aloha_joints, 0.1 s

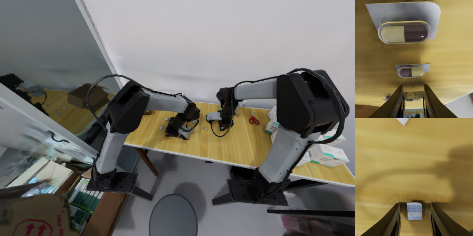R joints 15 109 69 -51 0 -76, 318 -228 16, -1 0 -100, 100 1 -1, 38. L joints -51 128 93 -76 -20 44, 258 85 16, 5 47 -88, -99 13 2, 25. Camera -83 -11 553, 65 7 -76, 7 -100 -4
[-0.886, 2.241, 1.630, -1.322, -0.349, 0.762, 0.25, 0.253, 1.899, 1.207, -0.893, 0.000, -1.329, 0.38]

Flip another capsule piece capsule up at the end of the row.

[-0.886, 2.241, 1.630, -1.323, -0.349, 0.762, 0.48, 0.253, 1.899, 1.206, -0.893, 0.000, -1.331, 0.31]
